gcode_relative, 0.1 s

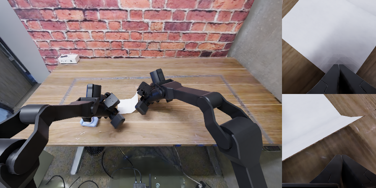R 526 39 32, 37 58 -72, 87 -49 5, 0. L 467 163 16, 50 -42 -76, -74 -66 -13, 0. Camera 83 35 547, 69 0 -72, -1 -100 -1

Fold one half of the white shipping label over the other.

T2 G91 G1 X0.3 Y-0.1 Z0.7
